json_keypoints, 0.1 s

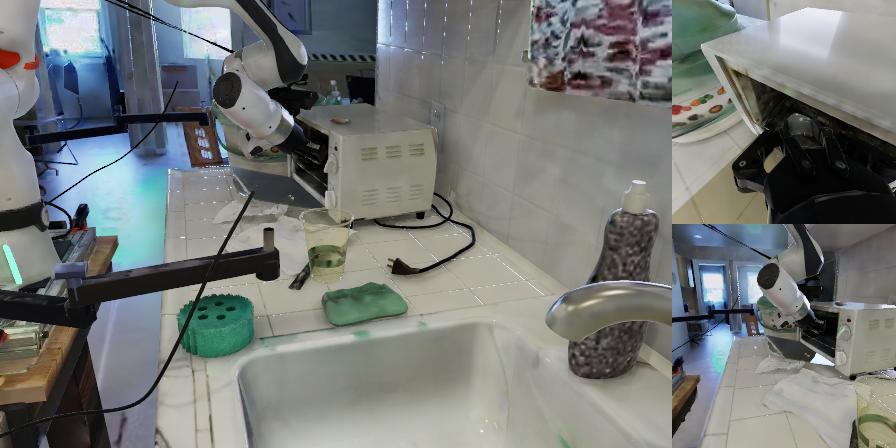R 613 234 91, 61 56 -57, 67 -74 -2, 45. Camera 366 -1060 429, 21 91 -36, 97 -22 0
{"arm": {"points": [540.0, 166.5, 158.7, 591.0, 257.5, 91.2, 634.3, 209.6, 90.2]}}

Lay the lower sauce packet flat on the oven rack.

{"arm": {"points": [547.4, 167.8, 162.1, 614.0, 242.5, 94.9, 629.8, 224.5, 94.8]}}
